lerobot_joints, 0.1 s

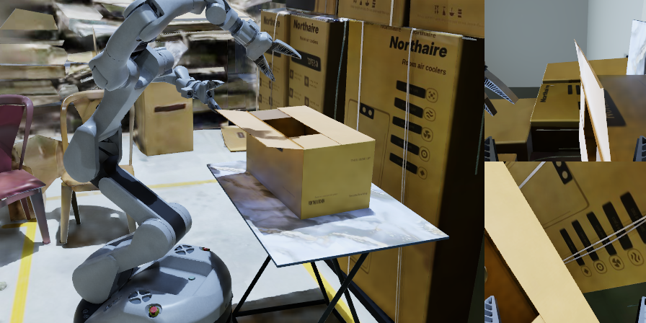R joints 81 -32 -90 -115 81 -59 9, 528 142 505, 59 51 -63, 74 -4 67, 119. L joints 126 14 -72 -119 51 -79 32, 197 330 325, 80 -60 0, 0 0 -100, 119. Camera 1021 -1668 825, -32 88 -34, 94 34 0
{"right_j1.pos": 81.4, "right_j2.pos": -31.7, "right_j3.pos": -90.0, "right_j4.pos": -114.8, "right_j5.pos": 80.9, "right_j6.pos": -59.1, "right_j7.pos": 9.4, "right_grip.pos": 99, "left_j1.pos": 125.7, "left_j2.pos": 13.6, "left_j3.pos": -71.6, "left_j4.pos": -119.0, "left_j5.pos": 50.6, "left_j6.pos": -78.8, "left_j7.pos": 31.6, "left_grip.pos": 99}

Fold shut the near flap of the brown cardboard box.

{"right_j1.pos": 82.3, "right_j2.pos": -31.8, "right_j3.pos": -90.6, "right_j4.pos": -114.8, "right_j5.pos": 81.2, "right_j6.pos": -58.4, "right_j7.pos": 9.3, "right_grip.pos": 100, "left_j1.pos": 129.2, "left_j2.pos": 13.3, "left_j3.pos": -67.6, "left_j4.pos": -125.5, "left_j5.pos": 48.9, "left_j6.pos": -71.3, "left_j7.pos": 30.2, "left_grip.pos": 99}
